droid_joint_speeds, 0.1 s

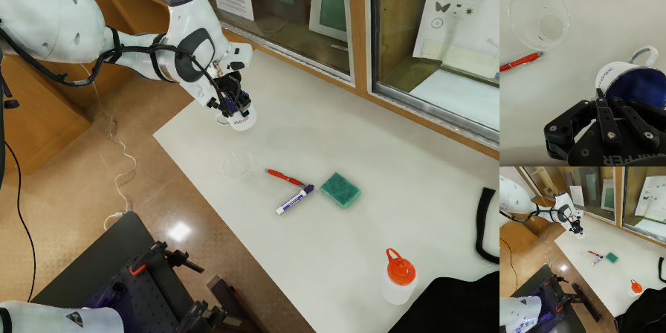R joints 14 41 4 -100 -4 142 25, 633 205 128, 1 1 -100, 11 99 1, 6. Camera 386 -393 700, 17 60 -78, 70 -63 -33

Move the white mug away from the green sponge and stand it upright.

[0.13, 0.10, 0.05, 0.19, -0.13, -0.11, -0.13, 1.00]
